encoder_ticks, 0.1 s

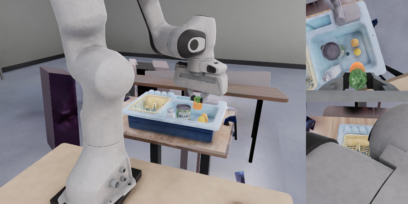R joints -33 -10 3 -160 2 149 31, 328 -191 158, 0 0 -100, -30 -96 0, 29. Camera -474 -352 467, 85 36 -37, 39 -92 -1
1670,1930,2084,232,2069,3748,2396,29

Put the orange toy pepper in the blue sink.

1658,2030,2082,248,2050,3826,2433,25
